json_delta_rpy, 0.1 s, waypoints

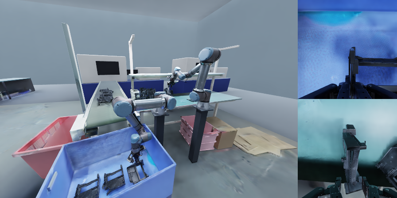R 458 -45 208, 50 7 -86, -16 99 0, 45. L -210 571 -402, 0 -1 -100, -98 -21 0, 5. Camera -900 611 473, 93 -22 -30, -23 -97 0

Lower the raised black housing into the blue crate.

{"right": {"position": {"x": 0.4, "y": -0.1, "z": -0.8}, "rotation": {"roll": 0.1, "pitch": -0.1, "yaw": 0.2}}, "left": {"position": {"x": 0.3, "y": -0.6, "z": -8.4}, "grip": 0.50}}
